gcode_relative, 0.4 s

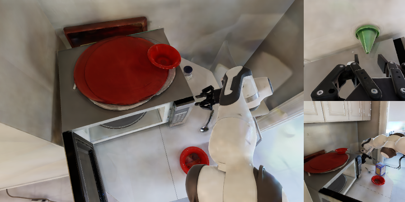R 736 -148 113, 22 64 -74, -96 29 -2, 44. Camera 344 131 923, 45 -3 -89, -7 -100 0

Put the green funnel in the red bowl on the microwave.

G91 G1 X-0.5 Y0.0 Z0.2 A-0.1 B-0.3 C-0.2 S44.0
